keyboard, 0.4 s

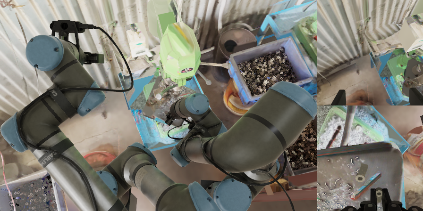R 34 1211 447, -29 94 19, -55 0 -83, 11. L -247 786 480, 1 87 50, 100 0 -3, 87. Camera 1226, -1 93 38, 100 1 0

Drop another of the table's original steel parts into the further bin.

R> d4 r10 s2 x11
